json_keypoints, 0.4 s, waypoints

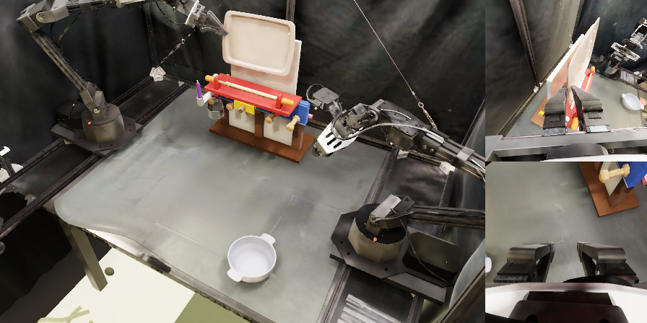R 64 -266 214, 18 55 -82, 96 -28 2, 29. L 230 114 380, 33 -84 -43, -87 -45 21, 6. Camera -682 -461 855, 64 36 -68, 49 -87 0
{"right": {"points": [43.1, -331.9, 312.5, 40.9, -259.3, 213.9, 87.7, -272.9, 214.9]}, "left": {"points": [190.9, 214.6, 432.3, 218.8, 108.1, 382.9, 241.6, 119.7, 377.5]}}

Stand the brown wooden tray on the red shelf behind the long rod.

{"right": {"points": [43.1, -331.8, 312.5, 40.5, -259.0, 213.9, 87.9, -272.8, 214.9]}, "left": {"points": [200.8, 208.2, 416.1, 231.1, 104.8, 362.4, 248.3, 114.0, 358.1]}}
